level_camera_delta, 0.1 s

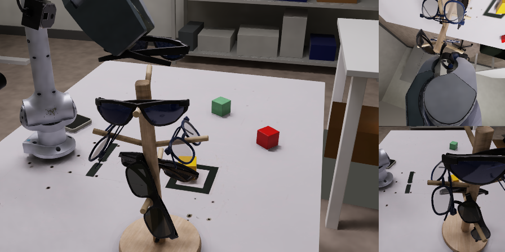R -88 213 684, 61 70 -37, 25 27 93, 42. Camera 594, 0 48 88, 100 0 0

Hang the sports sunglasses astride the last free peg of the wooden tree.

R498500493495497502489
